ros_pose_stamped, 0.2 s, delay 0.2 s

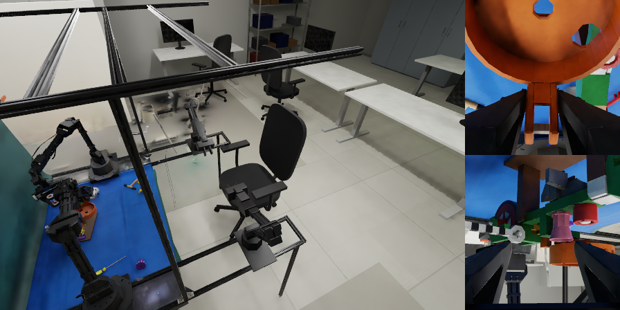R 197 -119 175, -35 66 -67, -88 -48 -2, 49. L 50 -50 188, -6 -26 -97, 98 -19 -1, 21. Camera -346 1033 1182, -32 -70 -63, -91 42 0
right_pose: {position: {x: 0.1968, y: -0.1192, z: 0.1746}, orientation: {x: -0.789, y: 0.460, z: 0.345, w: 0.216}}
right_gripper: {position: 0.0488}
left_pose: {position: {x: 0.0504, y: -0.0504, z: 0.1882}, orientation: {x: 0.765, y: 0.631, z: -0.104, w: 0.082}}
left_gripper: {position: 0.0214}

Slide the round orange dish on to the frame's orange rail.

right_pose: {position: {x: 0.1968, y: -0.1191, z: 0.1745}, orientation: {x: -0.789, y: 0.461, z: 0.345, w: 0.216}}
right_gripper: {position: 0.0491}
left_pose: {position: {x: 0.0575, y: -0.0502, z: 0.1882}, orientation: {x: 0.764, y: 0.631, z: -0.105, w: 0.082}}
left_gripper: {position: 0.0000}
